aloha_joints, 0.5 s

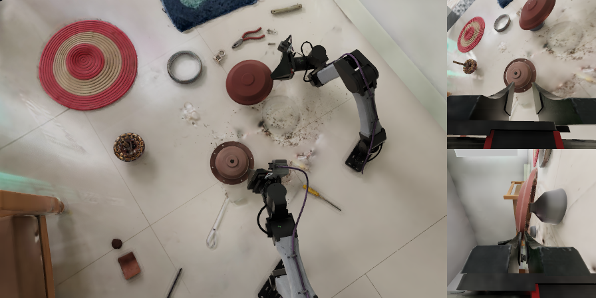R joints -22 137 61 80 -66 94, 472 -314 97, 71 71 3, 1 3 -100, 7. L joints -43 74 49 -2 -3 21, 304 55 198, 69 -57 -44, -72 -60 -34, 43. Camera 298 264 1391, 12 -17 -98, -81 -59 0
[-0.751, 1.284, 0.857, -0.035, -0.049, 0.365, 0.49, -0.380, 2.390, 1.068, 1.389, -1.160, 1.644, 0.08]

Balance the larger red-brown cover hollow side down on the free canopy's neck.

[-0.751, 1.284, 0.857, -0.035, -0.049, 0.365, 0.50, -0.390, 2.399, 1.068, 1.396, -1.154, 1.648, 0.00]
